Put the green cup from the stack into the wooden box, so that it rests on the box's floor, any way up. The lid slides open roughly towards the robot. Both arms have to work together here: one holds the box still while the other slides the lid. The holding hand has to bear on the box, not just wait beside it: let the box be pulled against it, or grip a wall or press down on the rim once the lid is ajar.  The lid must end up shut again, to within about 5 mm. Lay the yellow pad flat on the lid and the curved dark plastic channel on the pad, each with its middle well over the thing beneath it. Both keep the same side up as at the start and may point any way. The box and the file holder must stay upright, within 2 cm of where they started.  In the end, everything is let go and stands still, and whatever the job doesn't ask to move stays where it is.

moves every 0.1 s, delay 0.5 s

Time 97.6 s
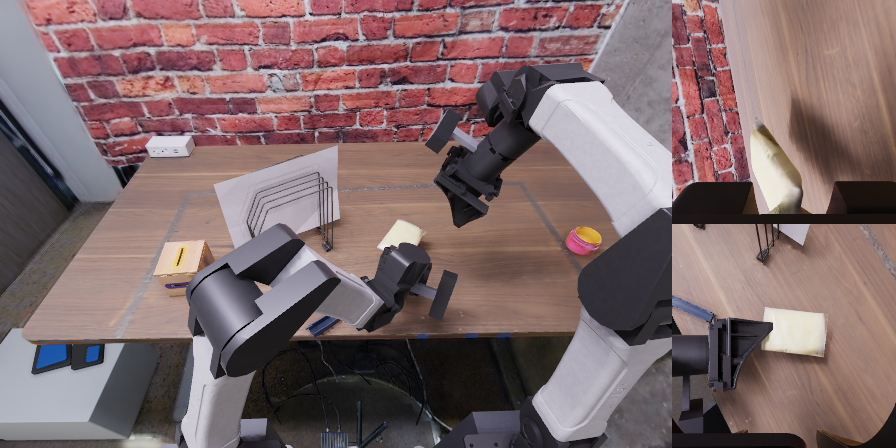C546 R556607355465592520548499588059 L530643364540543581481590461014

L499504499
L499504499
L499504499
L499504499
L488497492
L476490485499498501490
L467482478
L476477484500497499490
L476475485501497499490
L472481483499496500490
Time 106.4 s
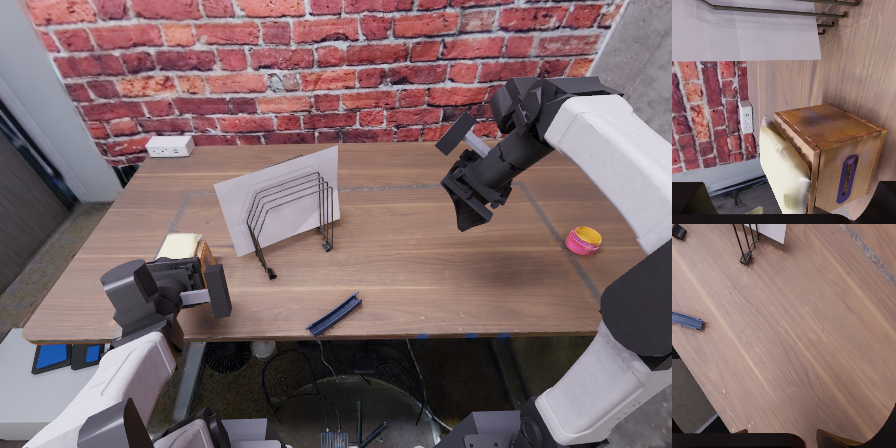C546 R559608354465589528559498581059 L410628341485540590505592460043

R502497500 L538514487484499472500
R502498500 L536514485483497472500
L539514483482497472500
L542514482482497473500
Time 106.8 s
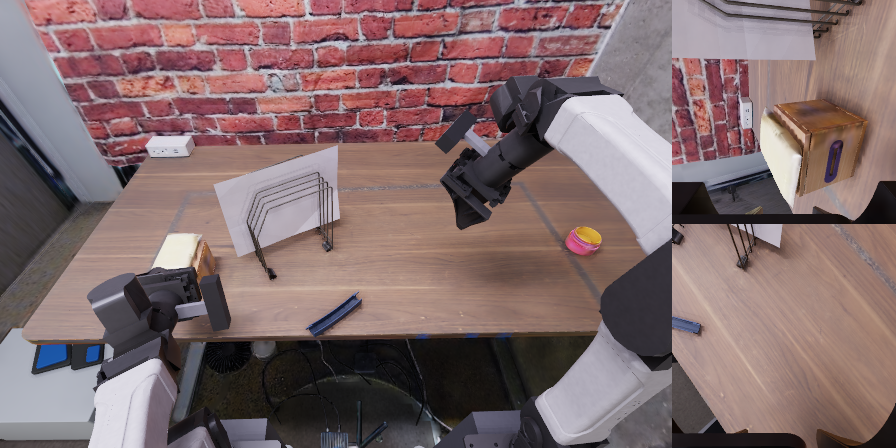C546 R559608354465589529560497580059 L415628335489546588513589456043

L544514481482497474500
L546515480481497474500
L533511483485496480500
L532508484486497482500
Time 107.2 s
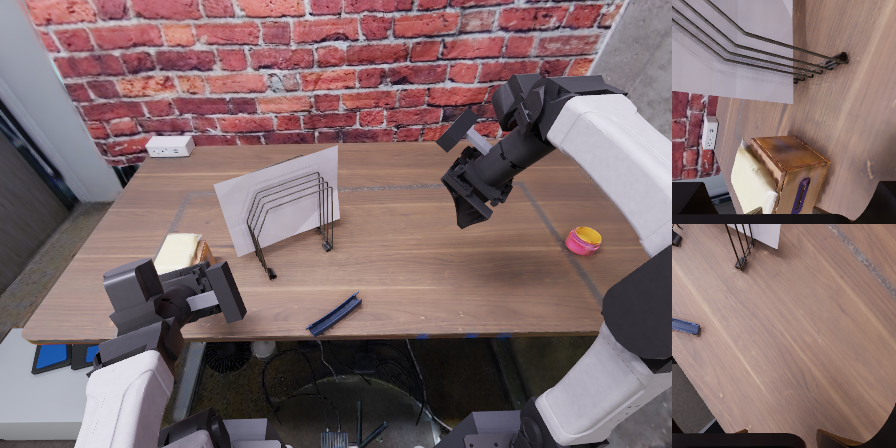C546 R559607354466589530561496579059 L427631334504557582532577444043

L535506485487498482500
L536504487488499484500
L539504487488499483500
L541504486488499483500
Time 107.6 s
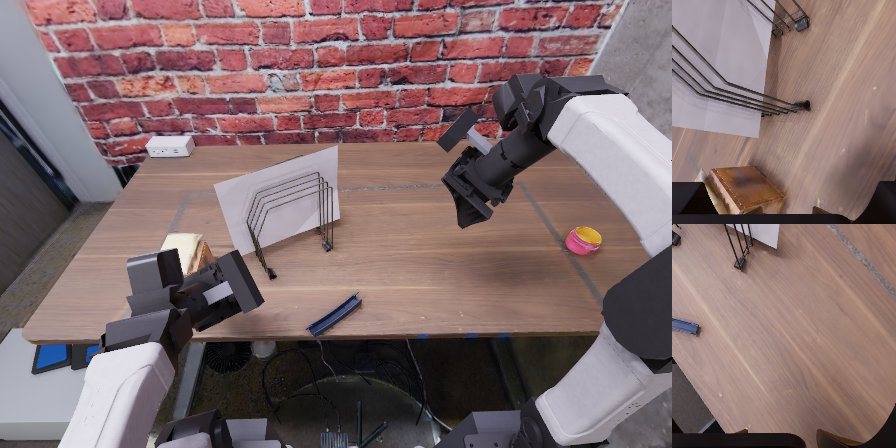C546 R559607354466589530561496579059 L441634330520566572547558434043

L540503487488499483500
L541502487488500482500
L541502488488499482500
L541500489490500483500
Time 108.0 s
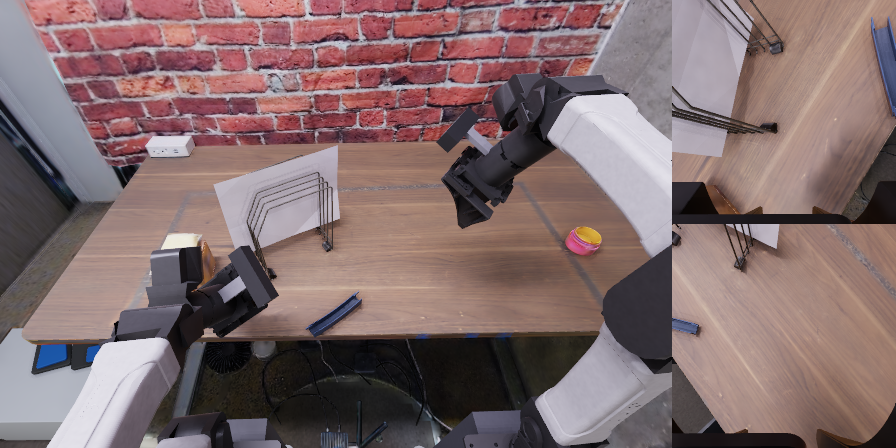C546 R559607354466589530561496579059 L452637327530570565554543428043

L530498494493500487500
L525497496494499488500
L522498497495499489500
L523498496495500490500
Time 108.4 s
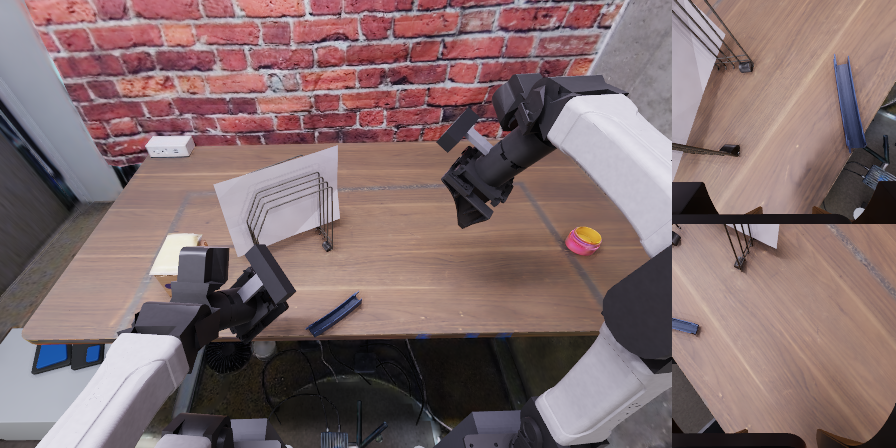C546 R559607354466589530561496579059 L464640323542572555558526423043

L521499496496501491500
L517500496496501492500
L514501496497500493500
L513502495497501494500
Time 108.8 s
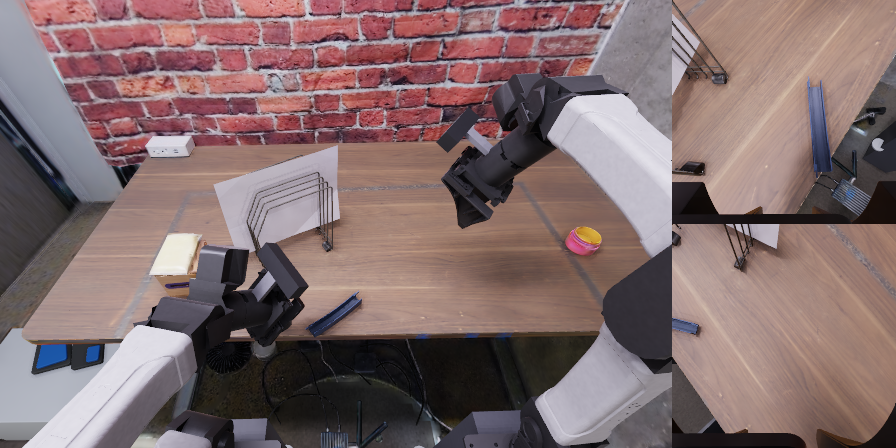C546 R559607354466589530561496579059 L472640321549571550561514422043

L513503495496501495500
L512502495496501495500
L511502496497501495500
L507501496498501496500
